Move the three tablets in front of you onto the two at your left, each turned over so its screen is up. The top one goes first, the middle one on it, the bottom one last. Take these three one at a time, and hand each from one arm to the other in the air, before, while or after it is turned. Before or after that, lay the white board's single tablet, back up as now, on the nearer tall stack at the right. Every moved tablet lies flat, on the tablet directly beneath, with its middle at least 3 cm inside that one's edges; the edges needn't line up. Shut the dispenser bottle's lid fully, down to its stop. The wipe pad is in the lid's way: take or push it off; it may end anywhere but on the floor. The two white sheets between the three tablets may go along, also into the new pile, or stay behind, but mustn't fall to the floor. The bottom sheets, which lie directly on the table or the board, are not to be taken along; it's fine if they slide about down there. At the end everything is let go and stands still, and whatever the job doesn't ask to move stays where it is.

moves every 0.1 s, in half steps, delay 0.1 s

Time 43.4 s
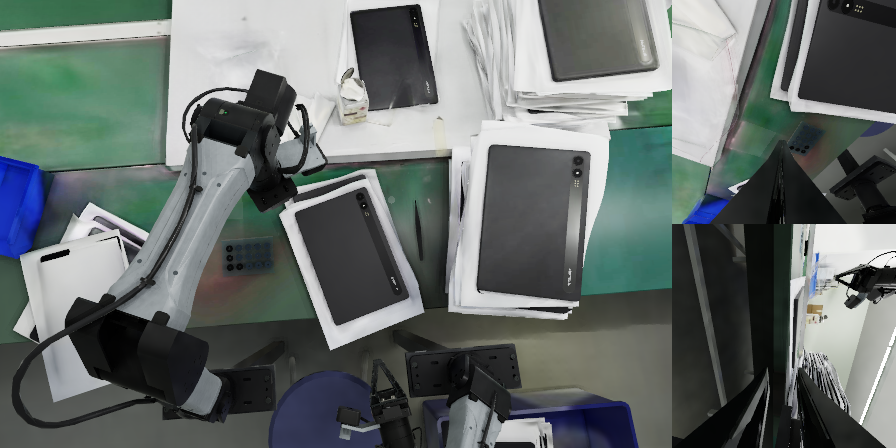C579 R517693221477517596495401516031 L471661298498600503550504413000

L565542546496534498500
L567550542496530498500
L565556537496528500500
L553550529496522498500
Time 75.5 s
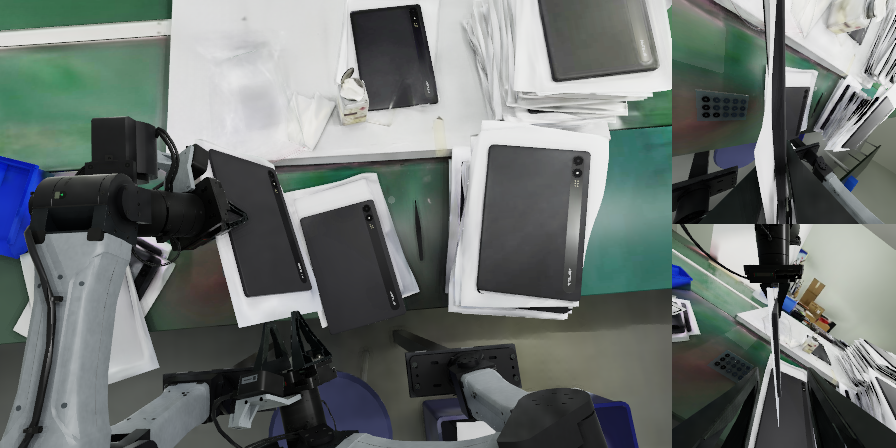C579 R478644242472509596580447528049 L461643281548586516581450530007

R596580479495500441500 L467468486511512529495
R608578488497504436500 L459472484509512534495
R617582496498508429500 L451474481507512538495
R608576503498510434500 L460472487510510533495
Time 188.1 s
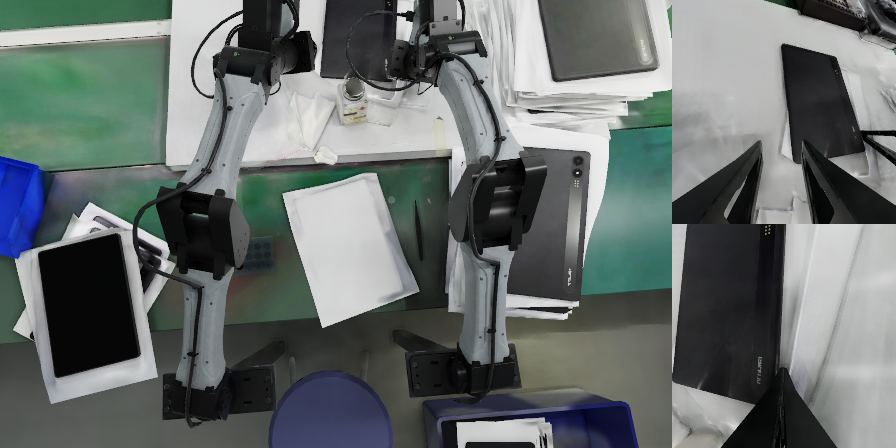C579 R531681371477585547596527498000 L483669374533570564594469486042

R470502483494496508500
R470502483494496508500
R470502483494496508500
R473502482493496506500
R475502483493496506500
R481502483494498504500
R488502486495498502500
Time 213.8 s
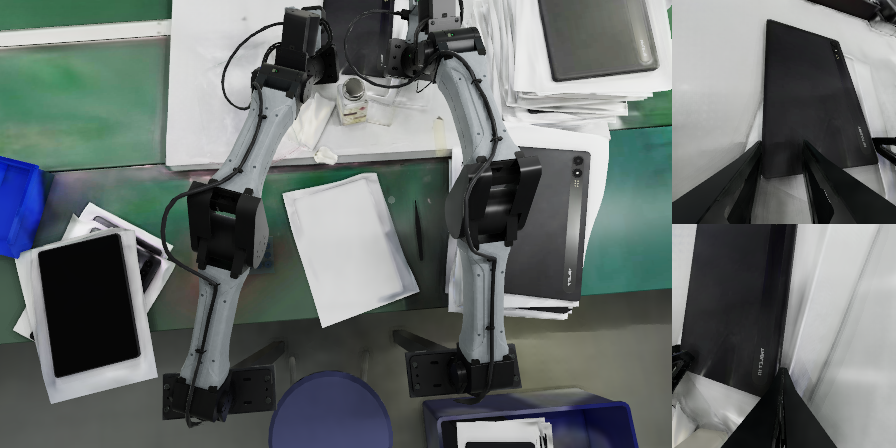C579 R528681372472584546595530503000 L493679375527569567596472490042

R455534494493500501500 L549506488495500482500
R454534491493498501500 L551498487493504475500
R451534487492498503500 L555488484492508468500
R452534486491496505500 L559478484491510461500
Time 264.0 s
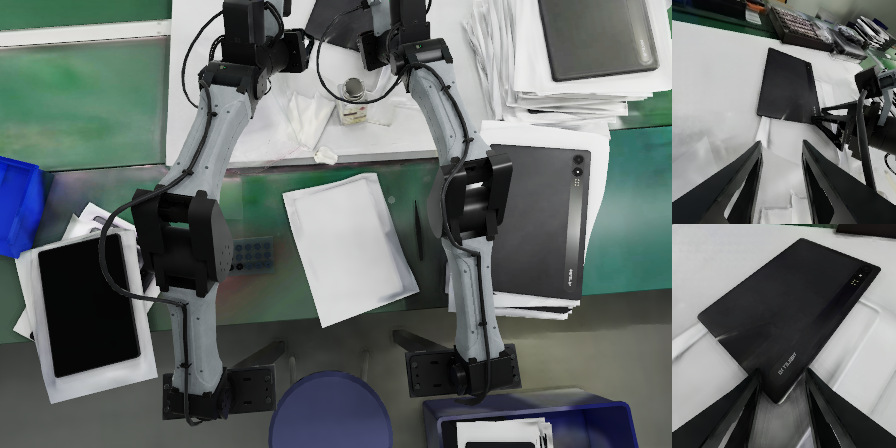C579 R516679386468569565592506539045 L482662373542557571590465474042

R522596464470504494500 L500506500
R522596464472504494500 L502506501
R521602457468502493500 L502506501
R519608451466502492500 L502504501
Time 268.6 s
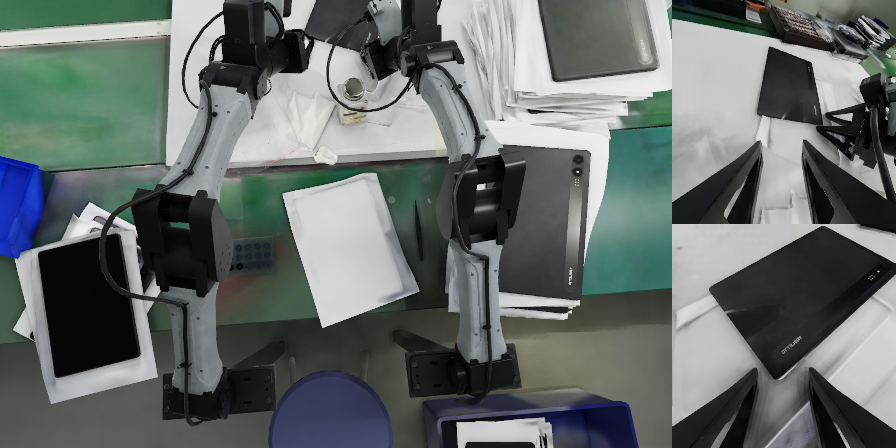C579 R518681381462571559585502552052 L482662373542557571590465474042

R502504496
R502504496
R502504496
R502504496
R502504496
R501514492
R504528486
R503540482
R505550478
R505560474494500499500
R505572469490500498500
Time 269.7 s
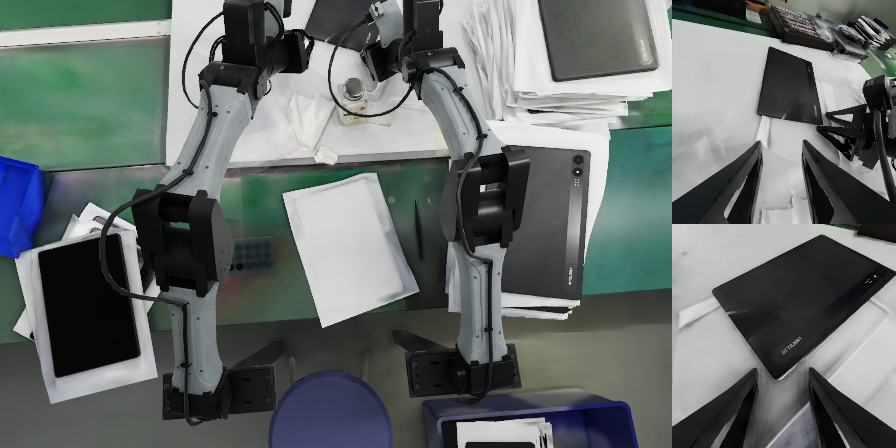C579 R518681381460568562585501553052 L482662373542557571590465474042

R505572469486502496500
R505574467483502495500
R507576468482502492500
R508578466482502492500
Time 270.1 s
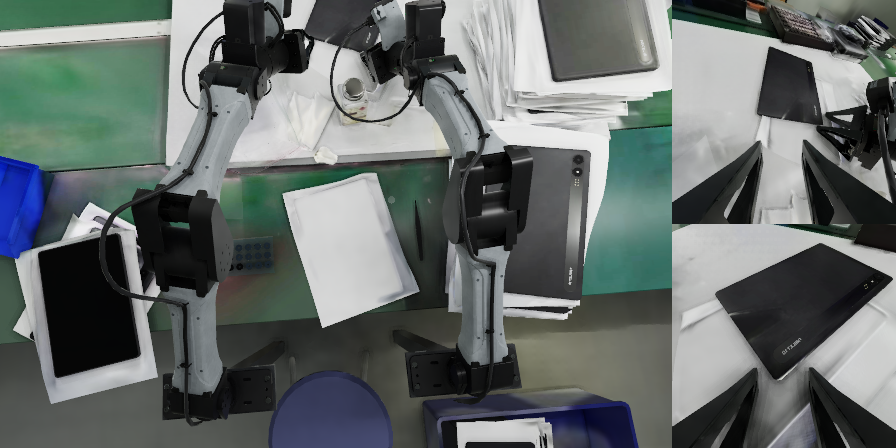C579 R518681381458564564584501554052 L482662373542557571590465474042

R508580466480504491500
R509582465480504491500
R509584465478504490500
R511586464478504490500
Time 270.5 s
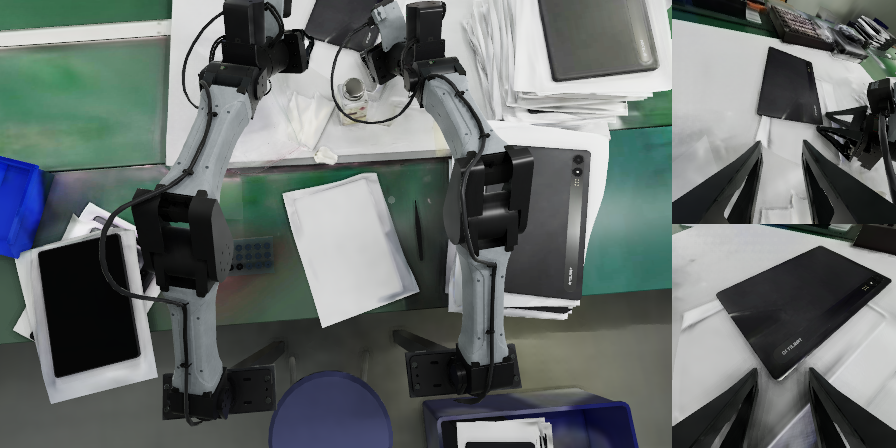C579 R518680381458563565584501554052 L482662373542557571590465474042

R511588464476504490500
R512590462476504490500
R512592462476504490500
R513594460476504490500
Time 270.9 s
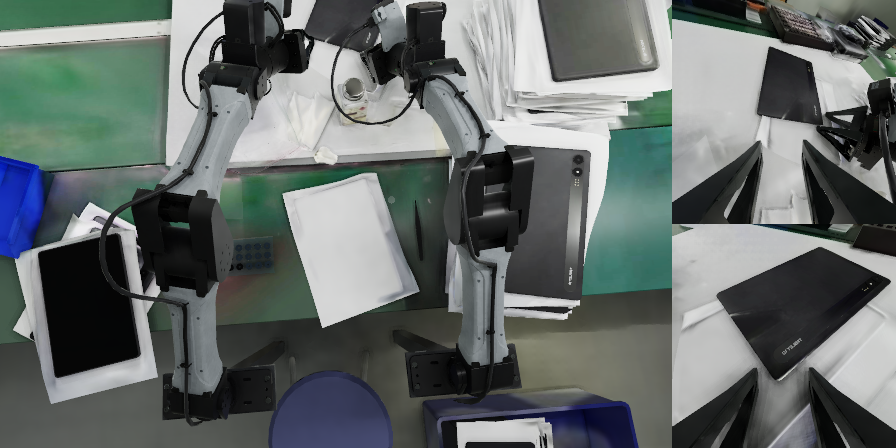C579 R518680381457563565584501554052 L482662373542557571590465474042

R511596459476504490500
R511598459474504489500
R512600457474504489500
R514602458472504488500
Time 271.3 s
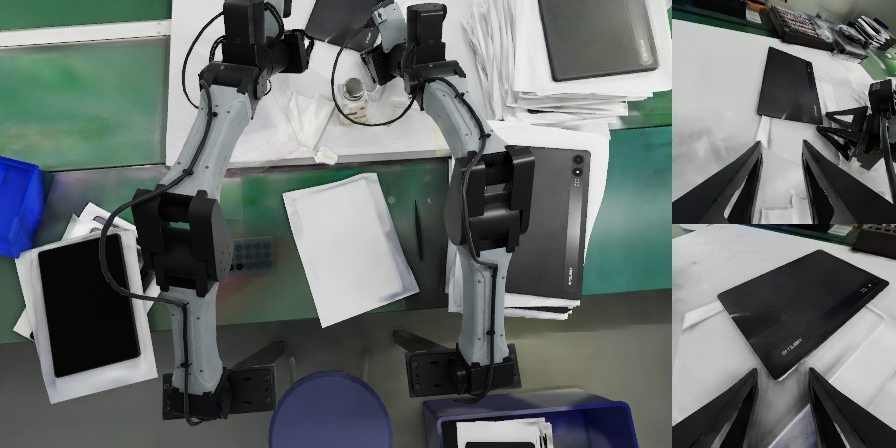C579 R518680381457562566584500554052 L482662373542557571590465474042

R518602453472504488500
R523604447472504488500
R525606441472504488500
R525608437470504489500
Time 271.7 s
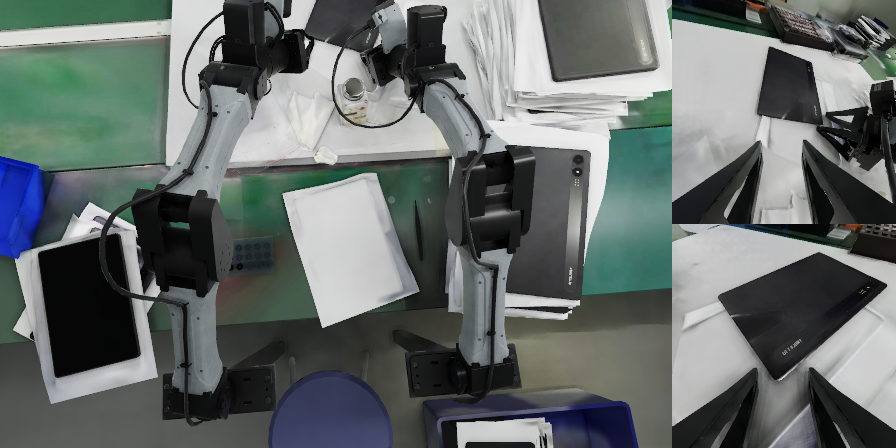C579 R518680381457560567584499554052 L482662373542557571590465474042

R529610432466504488500
R534612427462504488500
R536614422460504487500
R539616419458504486500
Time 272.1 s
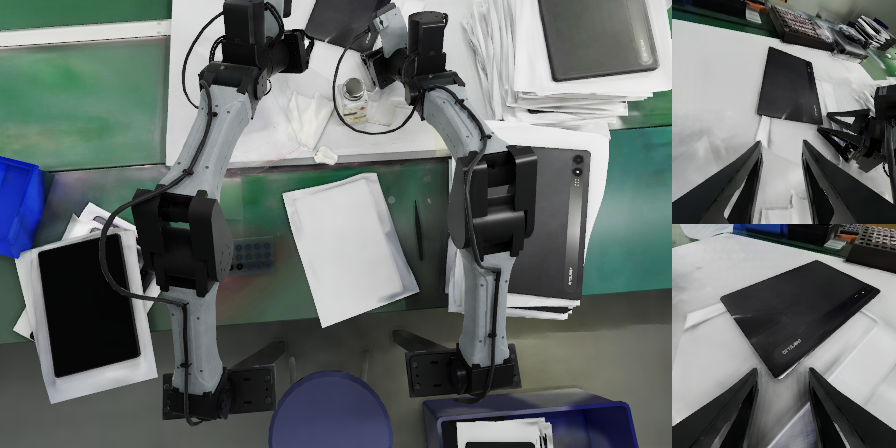C579 R518680380456556570584497554052 L482662373542557571590465474042

R538618423456504485500
R540620423455504487500
R537620425455502487500
R537622425455502487500
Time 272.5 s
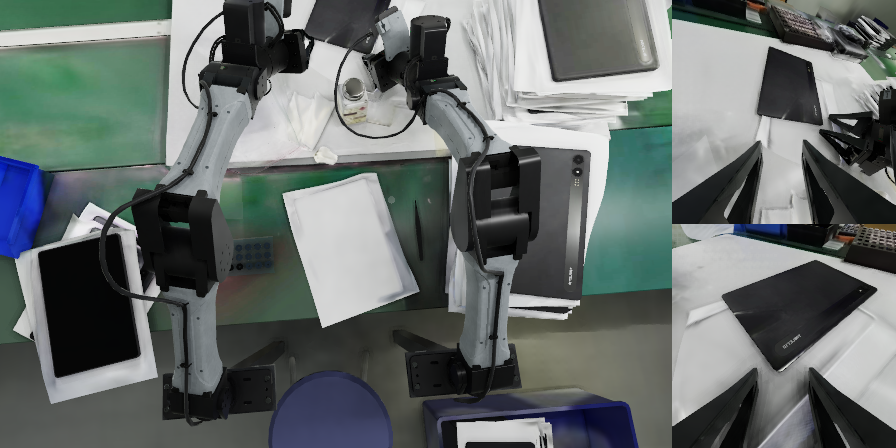C579 R519680379456556571584497554052 L482662373542557571590465474042

R536624426454504485500
R534624427454504485500
R534626426454504485500
R536626426454504485500
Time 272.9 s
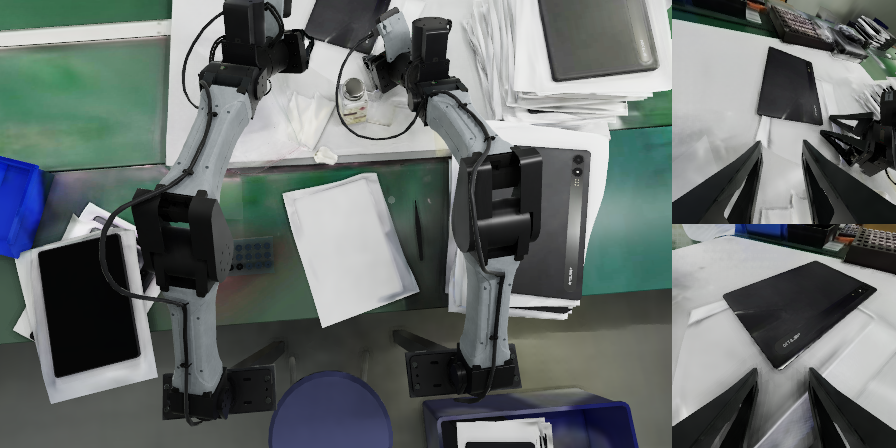C579 R519680379456555571584497554052 L482662373542557571590465474042

R536628426454504485500
R534630426453504484500
R535630424453504484500
R535632424453504484500
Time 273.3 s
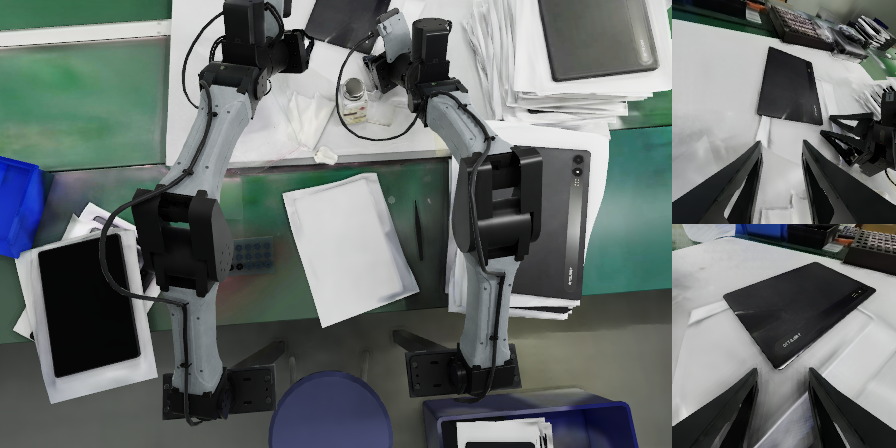C579 R519680379456555571584497554052 L482662373542557571590465474042

R535634424453504484500
R535634424452504486500
R535636424452504486500
R500500500500500500500
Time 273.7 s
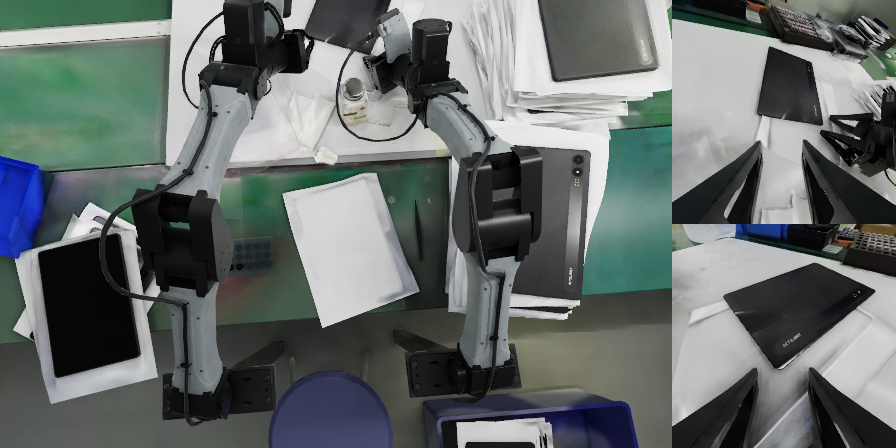C579 R519680379456554572584497554052 L482662373542557571590465474042

hold
R503504499
R502508496
R502508496
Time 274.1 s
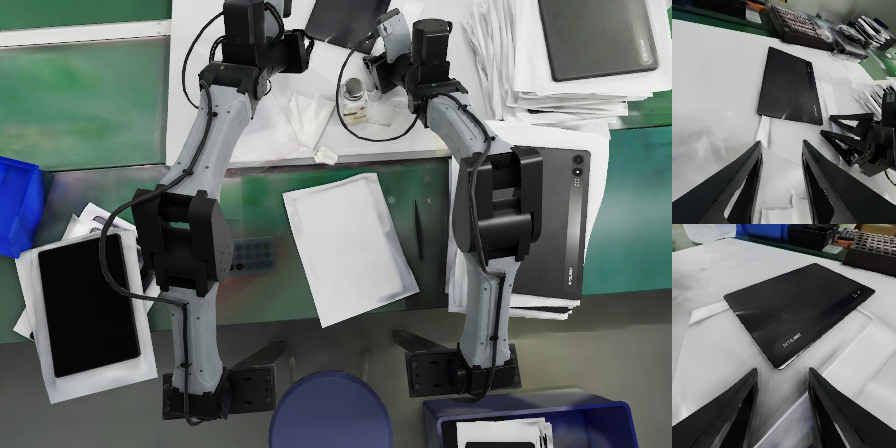C579 R519680378456554572584497554052 L482662373542557571590465474042

R508492497494510499494 L504508515507496505518
R512474497491520500494 L508516527515494511518
R518460499488528502500 L509524539520490515510
R525444502489536500500 L511524544524488519500
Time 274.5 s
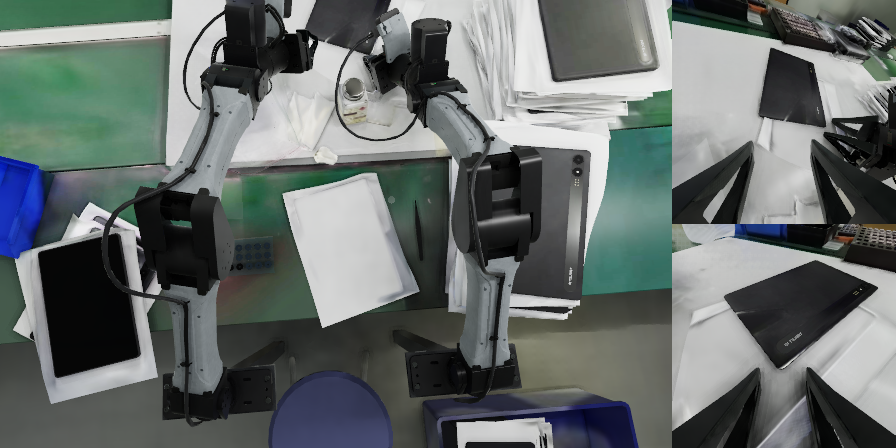C579 R519680378457556571585500552047 L482665375540556572591467475060

R531440505489542500500 L517516547526490520500
R534434508491546500500 L518504549530490522500
R536434513493550501500 L515492552531490520500
R536432518495554502500 L508488552528488516500
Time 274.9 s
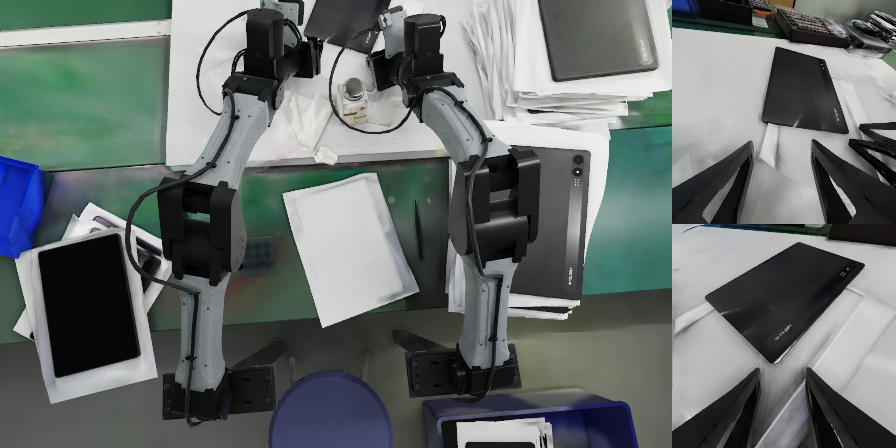C579 R521680378469564570592504538047 L484673380533553578594477475060

R534434521497556503500 L505484548523490512500
R526436526499554506500 L505480544520492509500
R510442526506538507500 L506474531515494506500
R499458522506534507500 L509476526511496505500
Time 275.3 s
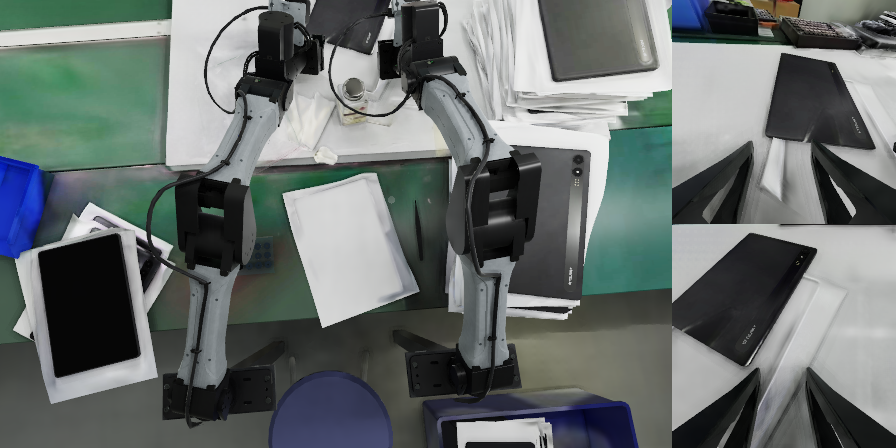C579 R529678379489570570599503513046 L484676386527549583596484477060

R497466518504532506500 L512478523509498504500
R494462524506532507500 L513482521507498503500
R491456526509532508500 L513494516
R489458526509532508500 L512500514
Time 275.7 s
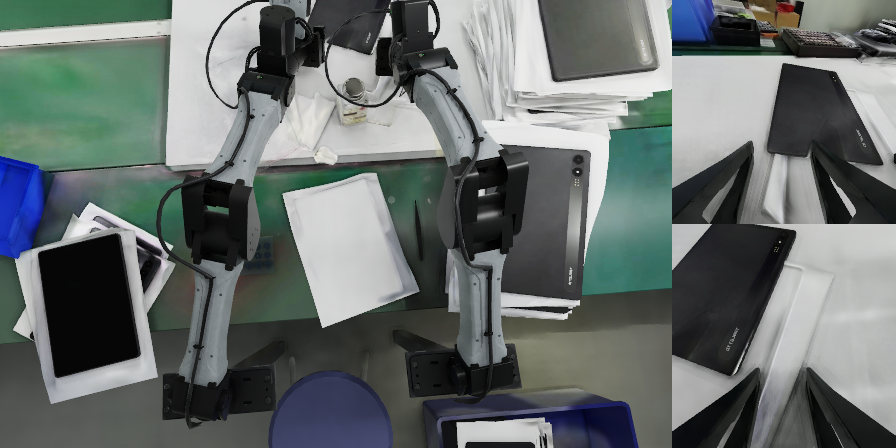C579 R530680379499575566600503498046 L485674390527545585596486478060

R487460525509532508500 L512500512
R486460522510526507500 L509498508
R487460516510518507500 L510494502
R488460512511512505500 L509492500
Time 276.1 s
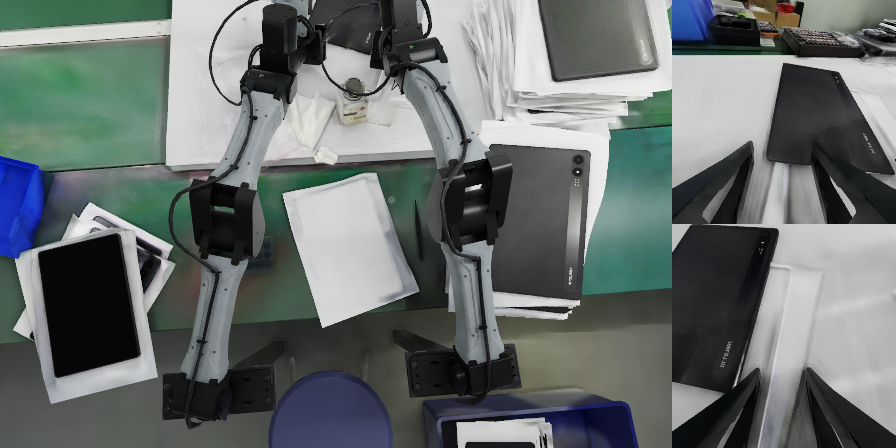C579 R530681381507576564599504484046 L485676392526545585596486478060

R488460512513508506500 L507488499
R487460514514504504500 L509486500
R487460516515502505500 L509486500
R487460516515502505500 L509486500
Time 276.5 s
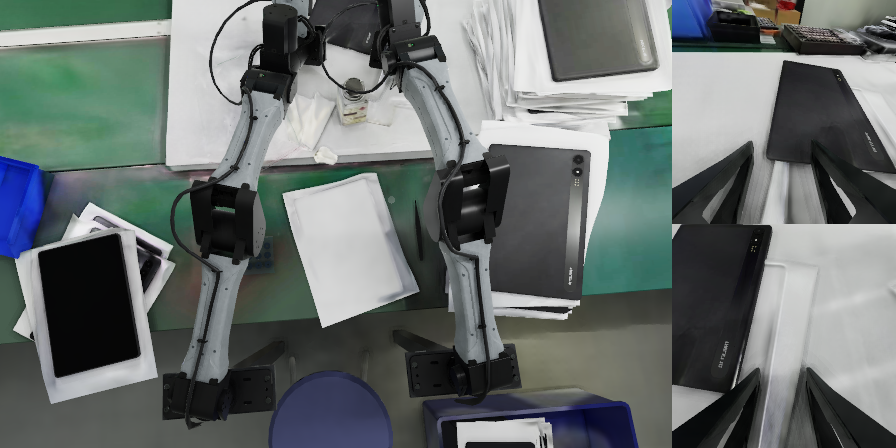C579 R531681381509577563598504481046 L485676392526546585596486478060

R487460516515502505500 L509486500
R487458516515502505500 L509486500
R487458516515502505500 L509486500
R487458516515502505500 L509486500
R487458516515502505500 L509486500
R487460516515502505500 L509486500
R487460516514502504500 L509486500
R488460512512500503500 L509486500
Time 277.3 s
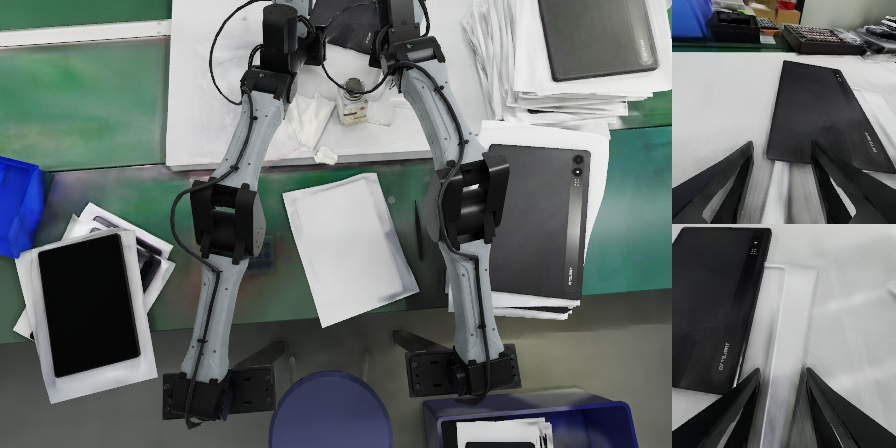C579 R530681381510576564598504480046 L485677392526546585596486478060

R488460512512500503500 L509486500
R488460512512500503500 L509486500
R488460512512500503500 L504486500
R488460512512500503500 L501486503
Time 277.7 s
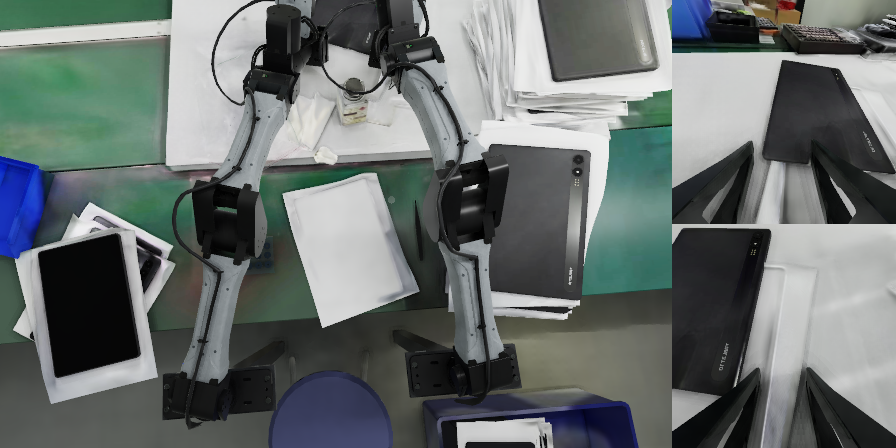C579 R530681381510576564598504480046 L487677392526546585597487478060

R488460512512498503500 L497486503
R488460512511498505500 L497486503
R488460512511498505500 L495492502
R488460512511498505500 L495494502
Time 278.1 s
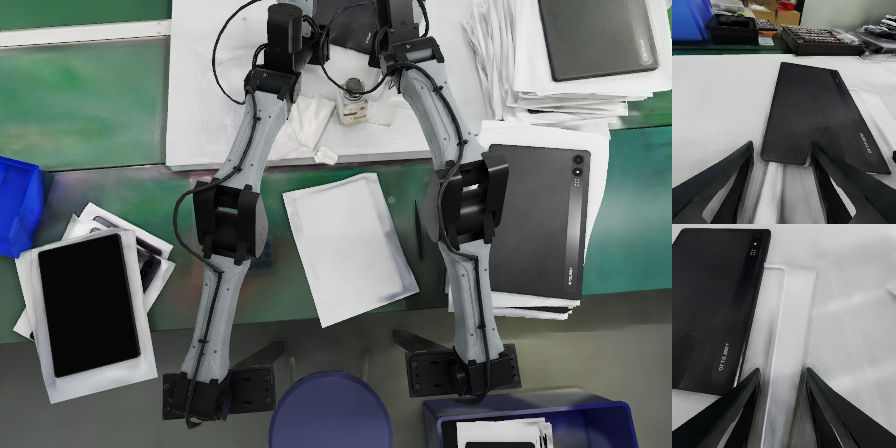C579 R530681381510576564598504480046 L487676392526546585597487478060

R488460512511498505500 L497492503
R488460512511498505500 L497494503
R488462512511498505500 L497492503
R488462512511498505500 L495496502
R489464510510498502500 L496500500
R492464509509500504500 L496500500
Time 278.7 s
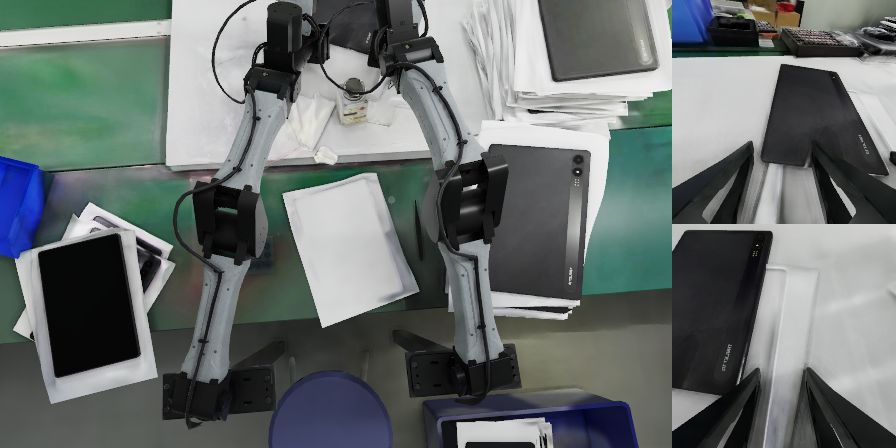C579 R530681381510576565598504480046 L487675392526546585597487478060

R493464510509500504500
R495464511509500504500 L497498501
R495464511510500502500 L495498502
R495464511510500502500 L495496502
R495488511510500502500 L498504504
R495510511510500502500 L502510505
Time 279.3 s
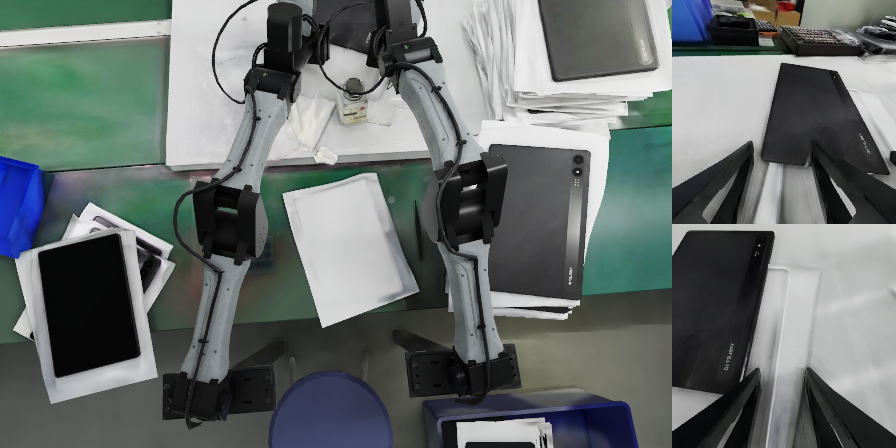C579 R529681382509575565598505480046 L487675392526546585597487478060

R496512509508500501500 L502510505
R498516499502500501500 L505516504
R500526491495500502500 L507520503
R500534485489498500500 L506520502
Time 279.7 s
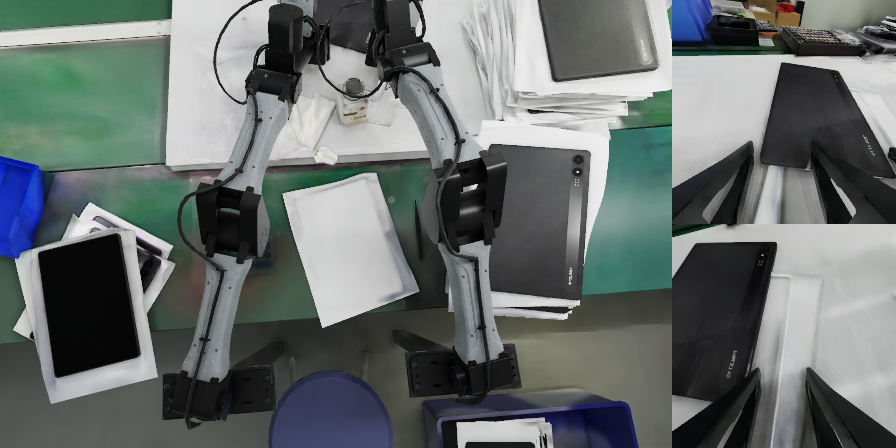C579 R529681384509572569598506480046 L487677393525545586597487478060

R500544480485498500500 L504524500
R501548477483498499500 L500530496493500501500
R500552474483498499500 L498532495493500501500
R500556474481498498500 L496538494491500500500
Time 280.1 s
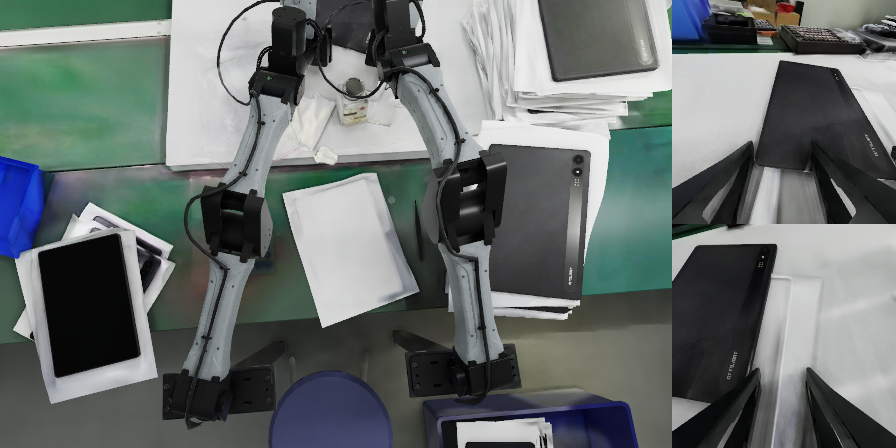C579 R529681384509572569598506480046 L488678393526545585597488478060

R501556472481498498500 L498532495491500500500
R503556473481498498500 L497532492491500500500
R501556472481498498500 L497538492491500500500
R503556473481498498500 L498544490488500502500
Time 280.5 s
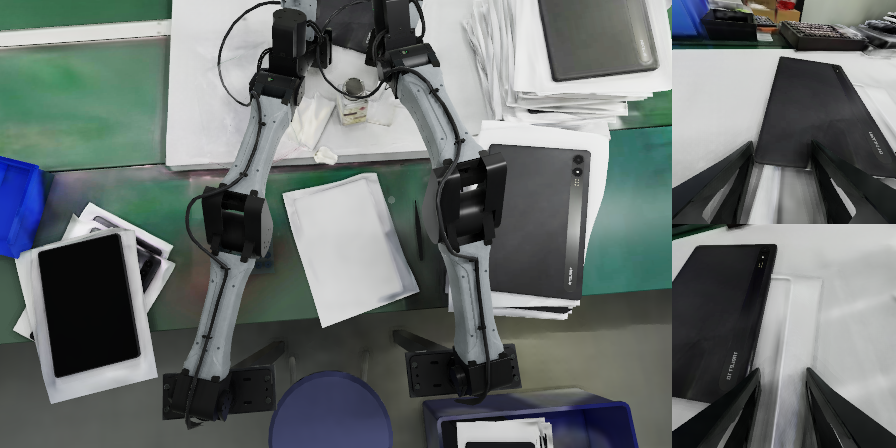C579 R529681384509572569598506480046 L488680393525546585597488478060

R503556473481498498500 L497550488487500501500
R503556473481498498500 L496550485484500502500
R503556473481498498500 L496550485484500502500
R503556473481498498500 L495550482481500503500
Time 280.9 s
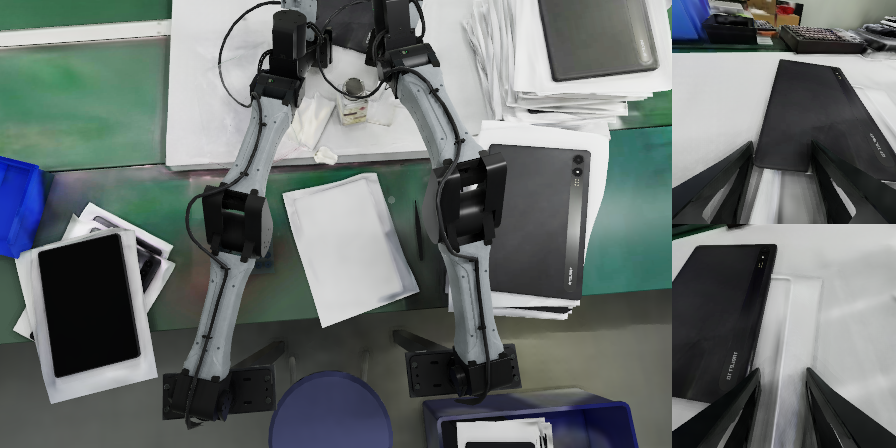C579 R529681384509572569598506480046 L488680394526544586597488477060

R503556473481498498500 L495550482481500503500
R503556473481498498500 L495550482481500503500
R503556473481498498500 L495550482481500503500
R503556473481498498500 L495550482481500503500
R503556473481498498500 L495550482481500503500
R503556473481498498500 L495548482481500503500
R503556473481498498500 L495548482481500503500
R503556473481498498500 L496544485484500502500
R492548477483496499500 L505540483484502502500
R485542480487496501500 L517536481485504500500
R477536483488494503500 L527530479487506499500
R467530486489492504500 L537526479487508499500
R469530486489492504500 L536526478487508499500
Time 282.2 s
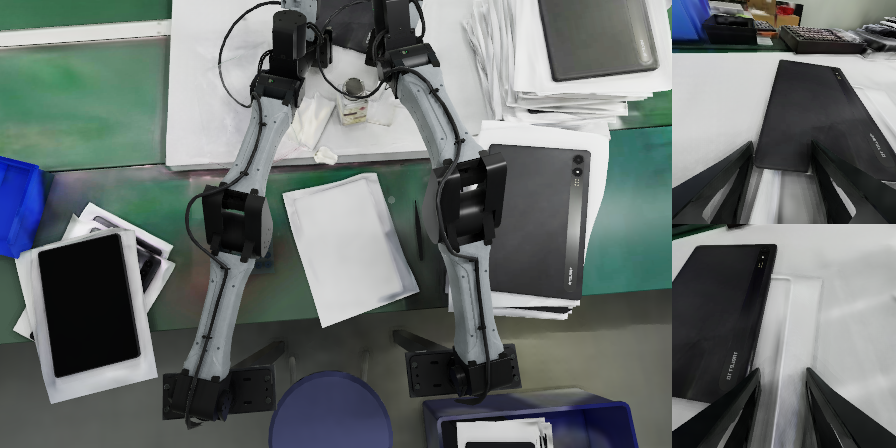C579 R529681384509572569598506480046 L489680394526544586597488477060

R465524491491492505500 L542522479490510498500
R467520495496492505500 L544522484493510497500
R463516499498492506500 L548520484494512498500
R463516499498492506500 L548520484494512498500
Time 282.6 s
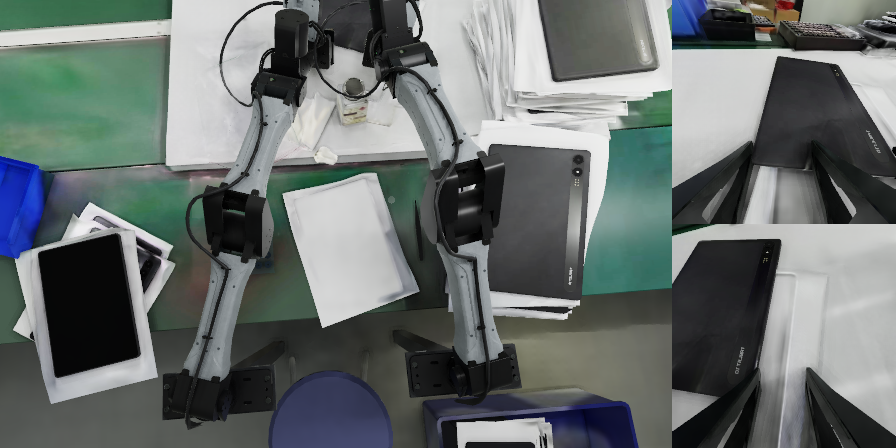C579 R527681383508573568598507481046 L489680393526546585597488477060

R461512500499490506500 L553518484495512496500
R455510502501490507500 L558516482495514496500
R450506505503490508500 L564512482496514494500
R447504506503488508500 L569510482498516495500
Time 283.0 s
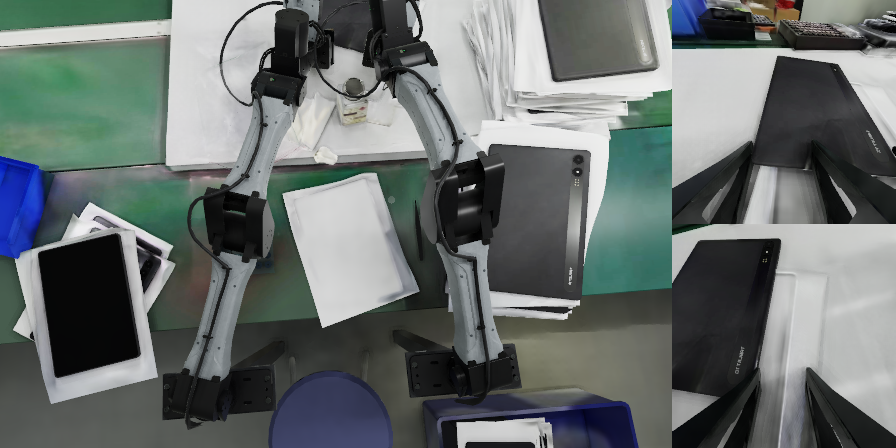C579 R527681383508573568598506481046 L489680393526546585597488477061

R447504506503488508500 L569510482498516495500
R447504506503488508500 L569510482498516495500
R447504506503488508500 L567510481498516495500
R447504506503488508500 L567510481498516495500
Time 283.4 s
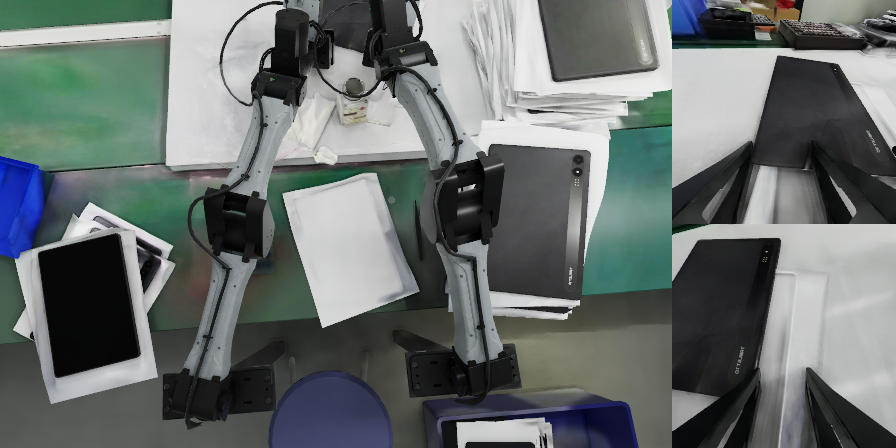C579 R527681383508573568598506481046 L489680393526546585597488478061

R447504506503488508500 L566510483498516495500
R447504506505488509500 L564510482498516495500
R447504506505488509500 L564510482498516495500
R447504506505488509500 L564510482498516495500
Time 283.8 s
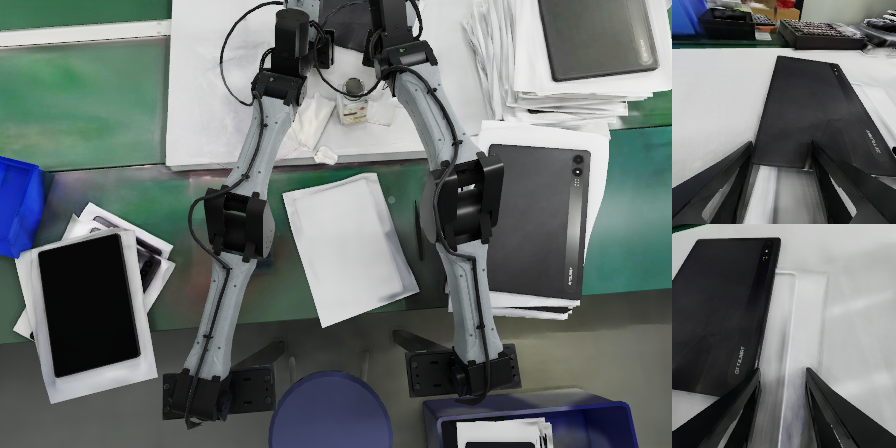C579 R527681383508573568598506481046 L489680393525546585597488478061

R447504506505488509500 L564510482498516495500
R447504506505488509500 L566510483498516495500
R447504506505488509500 L564510482498516495500
R447504506505488509500 L564510482498516495500
R449504506505488509500 L564510482498516495500
R454506502503488508505 L562512477495514491494
R455508498503486508505 L560512472493514486494
R457512492501484507509 L556514466492514483489
R458514486499482508506 L558514457488516482492
R459516480494480508509 L559514454487516479489
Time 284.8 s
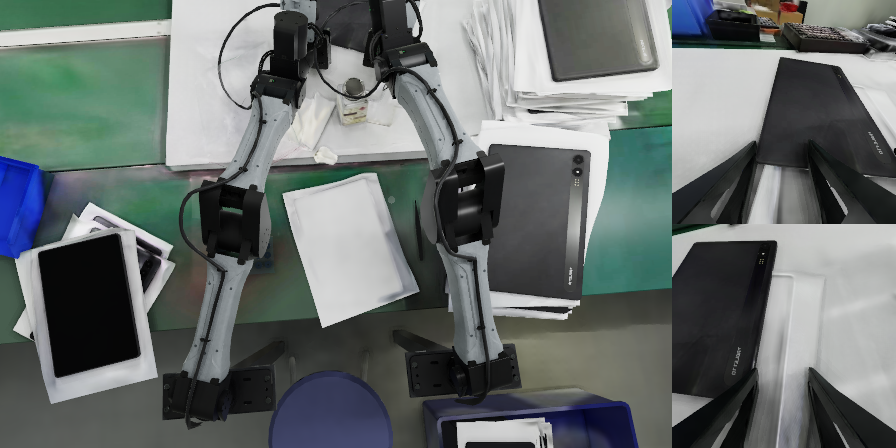C579 R528681383510572569598505481052 L488679392524545586597486480051

R459520474492478509506 L563516451484518478493
R459520469489476510500 L567516446480518480500
R456520466486476512500 L573516442479518484500
R458520462484474511500 L574516440478518486500
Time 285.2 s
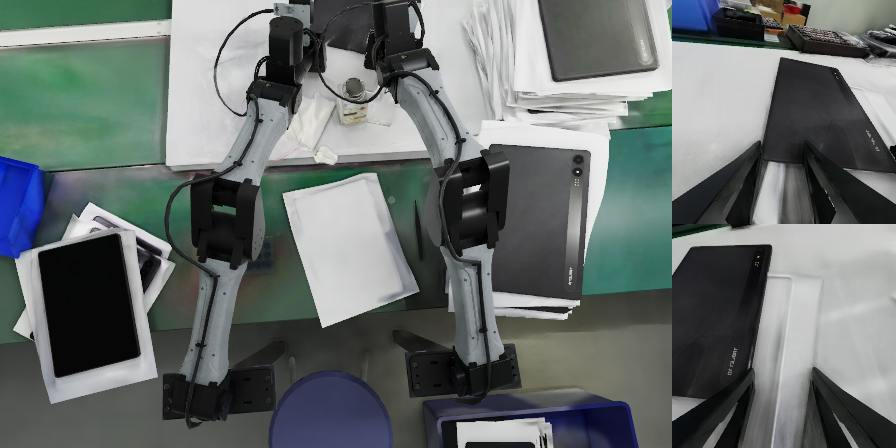C579 R529681382509571570598505483058 L486679390524545586597482483043

R457520459482474512500 L575516439477518488500
R457520458480474511500 L576518439477518488500
R458520456480474511500 L576516439478516490500
R459520454478474510500 L576518439478516490500
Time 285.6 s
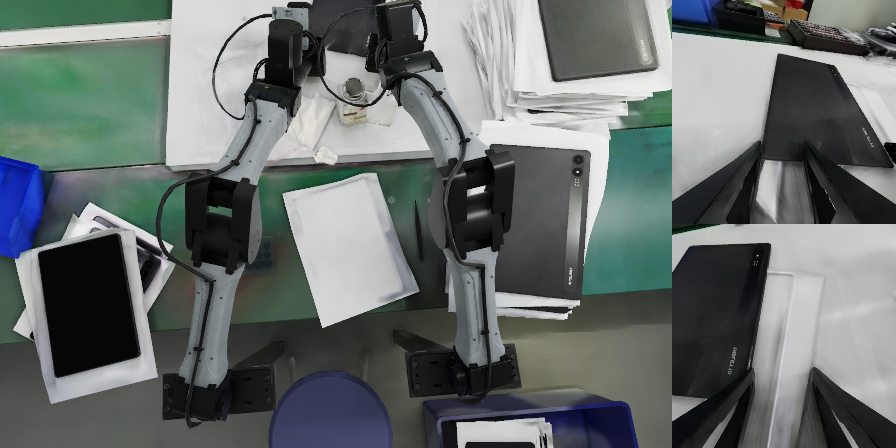C579 R529681381506571570599505486058 L486679387524547585597480484043

R460520452478474510500 L576518439478516490500
R458520456480476511500 L577516444481516489500
R458520456480476511500 L576516446481516489500
R459520454478476510500 L577516444480516491500
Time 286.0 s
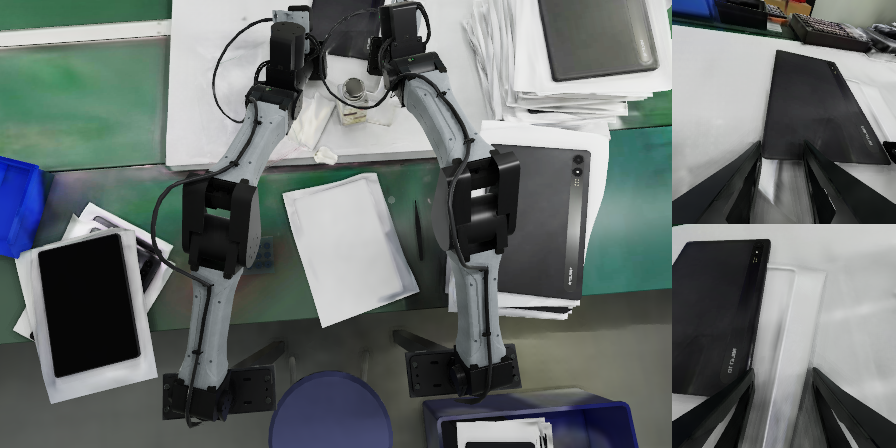C579 R529681379504573569599505489058 L486679384522550584597480487043

R459520454478476510500 L577516444480516491500
R457520453478478510500 L577516444479518489500
R458520456480478511500 L577516448481518489500
R457520458480480511500 L577516453481518489500
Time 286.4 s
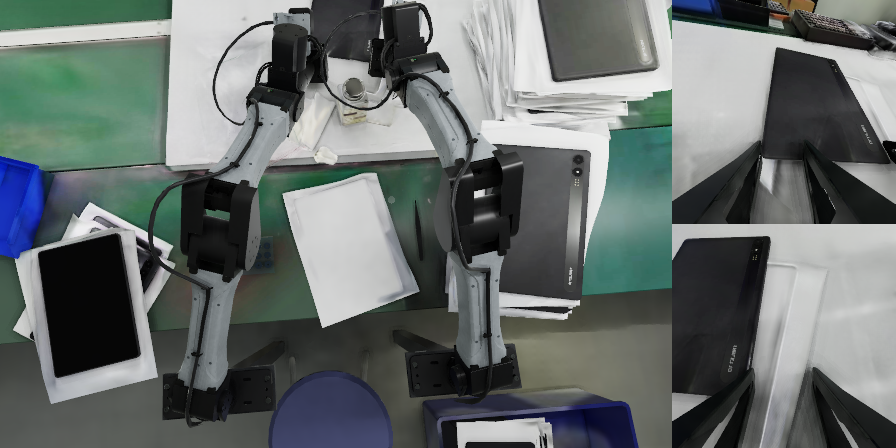C579 R529681378503574568600505491058 L486679382521552583597480488043

R457520459480480511500 L576516455483520488500
R457520459480480511500 L576516455483520488500
R457520459480480511500 L576516455483520488500
R457520459482482512500 L576516455483520488500
R458520460482482512500 L576516455483520488500
R458520462482482512500 L576516456483520488500
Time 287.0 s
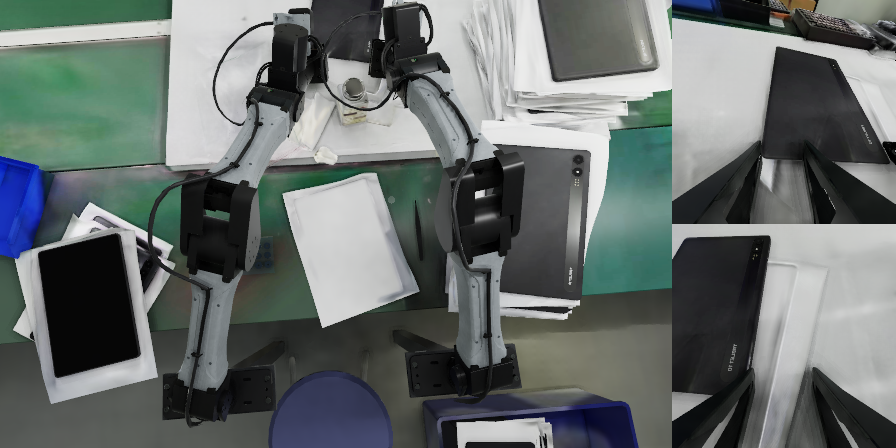C579 R529681378502574568600505492058 L486679382520552583597480489043

R458520462480482511500 L576516456485520489500
R458520462480482511500 L577516457485520489500
R483516469485482509500 L548510469487516490500
R508512475490482509500 L522504479491514492500
R508512477490482509500 L521502481491514492500
R532510488493488506500 L498498495494510493500
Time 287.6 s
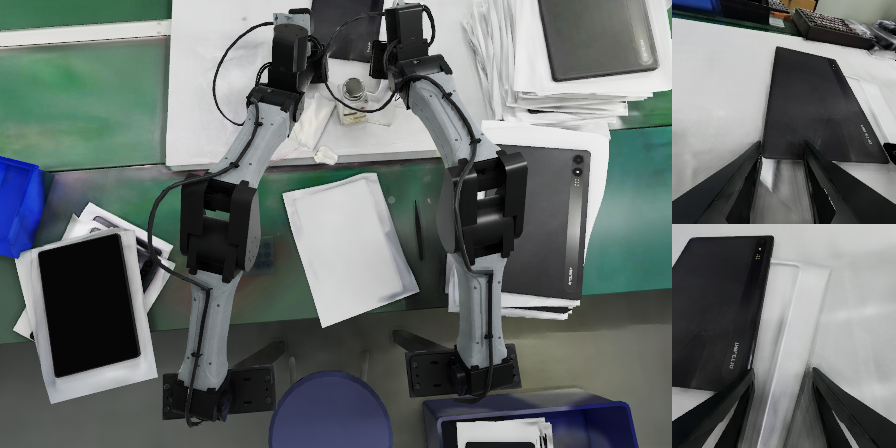C579 R529681378499573568600506495059 L486679382521552583597479489043

R551508498496492500500 L480492506499506493500
R562506503498496499500 L468488512502504494500
R555506509499498497500 L472490520
R555506515500502496500 L477490529504498500500
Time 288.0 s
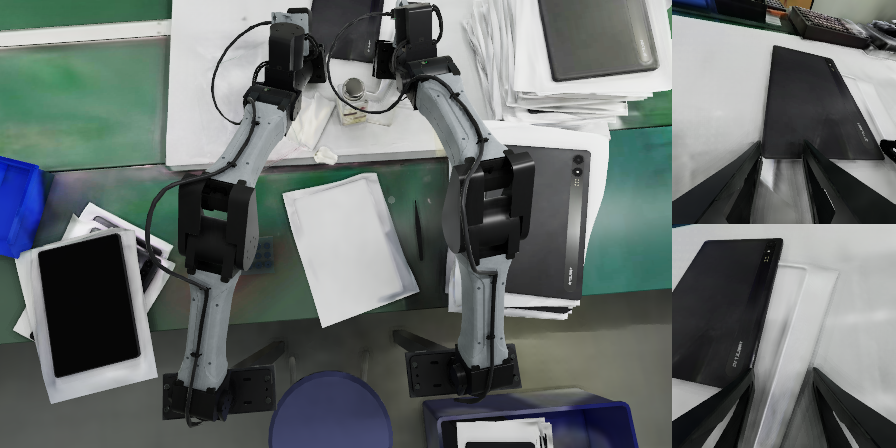C579 R529680378492572569600510502059 L486679381524553581596477486043

R554506521501506492500 L480488537506494501500
R552504531502508490500 L480486541509492500500
R551504533502508490500 L478484541510492502500
R553504528502508490500 L474484539510490502500
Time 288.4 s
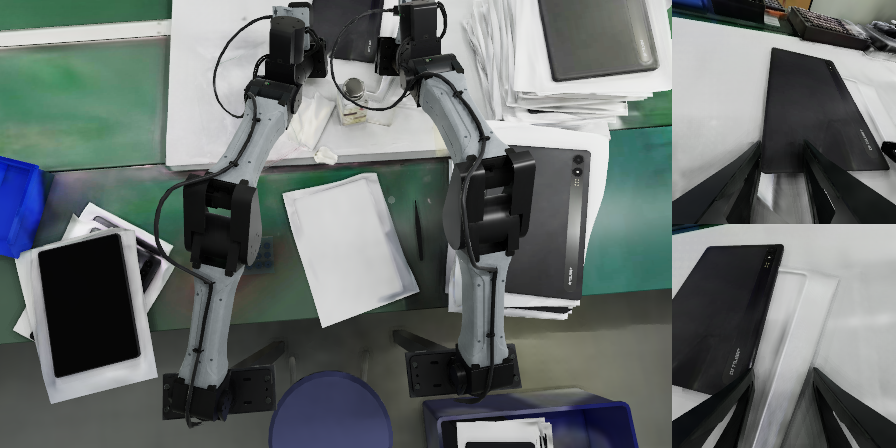C579 R530680381490571570599510504059 L487679385525552582596477486043

R556502522502508490500 L474482535510490502500
R555502519502510490500 L472482534510490502500
R555502524502510490500 L470480533510490502500
R557500525502510490500 L470480533510488502500
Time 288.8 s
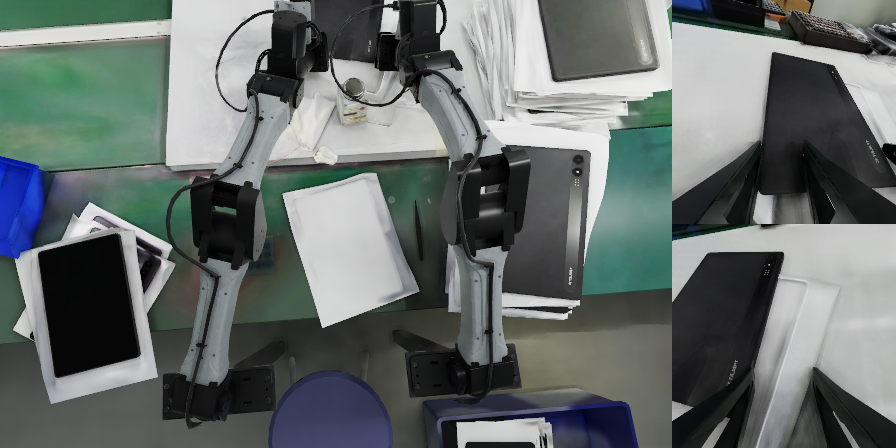C579 R530680384490570571599510504059 L487679388524551582596478486043

R554500521502510490500 L470480529510490502500
R554500512500510491500 L471480522508490501500
R553500508498508490500 L471480518508490501500
R551500507500508491500 L471480516508492501500
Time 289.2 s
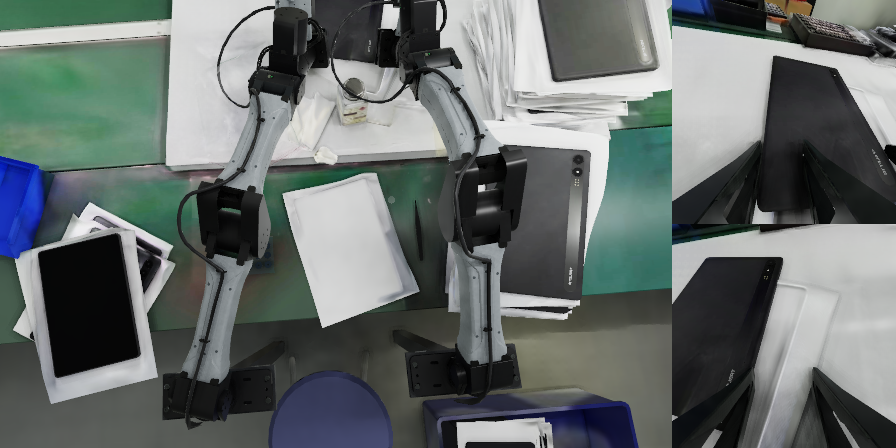C579 R530680386490569572599510504059 L487679390523551583597478487043

R553500508500508491500 L471478516508492501500
R553500508500510491500 L471480516509492500500
R553500508500510491500 L471478516509492500500
R553500508500510491500 L471480516509492500500
